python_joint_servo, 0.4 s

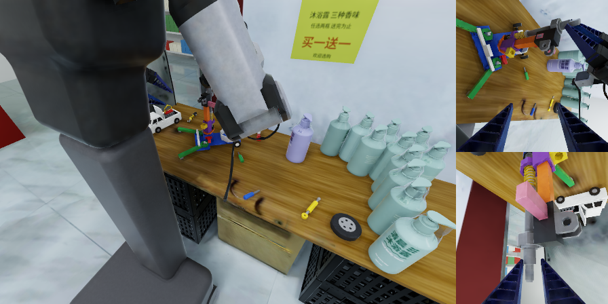R joints -17 -28 22 -116 -44 60 72, 404 -21 268, 44 58 -69, -80 60 -1, 25. L joints 3 67 -47 -144 3 31 -20, 237 61 273, 53 -62 -58, 20 -57 80, 59. Camera -279 -440 585, 69 33 -64, 44 -90 1
right.servo_j([-0.299, -0.487, 0.377, -2.026, -0.768, 1.047, 1.248])
right.gripper.move(0.025)
left.servo_j([0.044, 1.161, -0.825, -2.519, 0.046, 0.533, -0.352])
left.gripper.move(0.059)

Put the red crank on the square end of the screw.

right.servo_j([-0.216, -0.558, 0.293, -2.138, -0.805, 1.088, 1.305])
left.gripper.move(0.060)
